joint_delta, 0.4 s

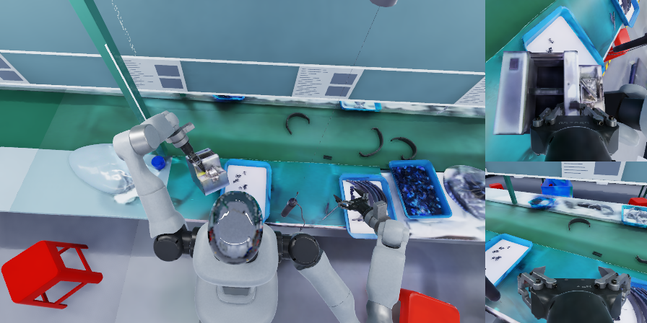R joints -142 49 110 120 54 -31 -49, 296 -472 283, 76 30 -58, 35 -93 -2, 102. L joints 117 69 -29 -84 -108 24 72, 401 196 216, -35 -48 -80, -64 -50 58, 26. Camera -150 -18 1402, 46 1 -89, 5 -100 1

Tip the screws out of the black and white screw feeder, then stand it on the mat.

L510509499510520484502474
